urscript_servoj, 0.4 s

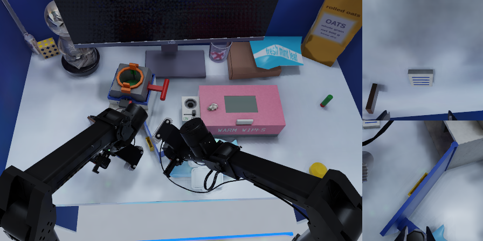R joints 44 98 60 -5 -8 -11, 323 28 80, 40 59 -70, 83 -56 0, 17. L joints -28 106 78 -64 -31 84, 333 221 71, 21 46 -86, -91 42 0, 53. Camera 7 20 851, 46 -5 -89, -6 -100 2
servoj([0.7714, 1.7105, 1.0402, -0.0858, -0.1473, -0.1845]) # right
rq_move(206) # right
servoj([-0.4806, 1.8516, 1.3700, -1.1200, -0.5488, 1.4638]) # left
rq_move(100) # left

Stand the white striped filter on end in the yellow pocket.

rq_move(249) # right
servoj([-0.4262, 1.8754, 1.2761, -0.9678, -0.5502, 1.5291]) # left
rq_move(98) # left
